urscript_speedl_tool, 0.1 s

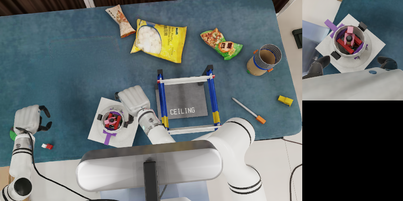R -100 913 174, -44 88 -20, -44 -1 90, 89, tips -2 79 137, -11 158 146, -18 69 92, -34 75 80, -50 77 69. L -376 950 147, 40 91 11, -26 0 96, 16, tips -2 100 114, 16 117 144, 21 69 88, 37 74 78, 53 78 69. Camera 1119, 0 97 23, 100 0 0

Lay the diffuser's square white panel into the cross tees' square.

speedl(in_tool([0.024, -0.004, 0.047, 0.00, 0.00, 0.00]), a=5) # right
rq_move(22) # right
set_thumb([0.000, 0.000, 0.000]) # right
set_index([0.000, 0.000, 0.000]) # right
set_middle([0.000, 0.000, 0.000]) # right
set_ring([0.000, 0.000, 0.000]) # right
set_little([0.000, 0.000, 0.000]) # right
speedl(in_tool([0.000, 0.000, 0.000, 0.00, 0.00, 0.00]), a=5) # left
rq_move(203) # left
set_thumb([0.000, 0.000, 0.000]) # left
set_index([0.000, 0.000, 0.000]) # left
set_middle([0.000, 0.000, 0.000]) # left
set_ring([0.000, 0.000, 0.000]) # left
set_little([0.000, 0.000, 0.000]) # left
